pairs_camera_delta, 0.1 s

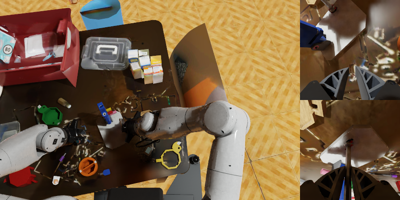R -127 127 1137, -55 13 83, -34 87 -35, 10. L -310 167 1122, 32 10 94, -22 97 -3, 21. Camera 1194, -1 -38 -92

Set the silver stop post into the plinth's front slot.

R: position x=+1 y=+3 z=+5 rotation rx=-0.2 ry=+0.2 rz=-0.2 grip=-6 | L: position x=+0 y=+0 z=+0 rotation rx=+0.0 ry=+0.0 rz=+0.1 grip=-1
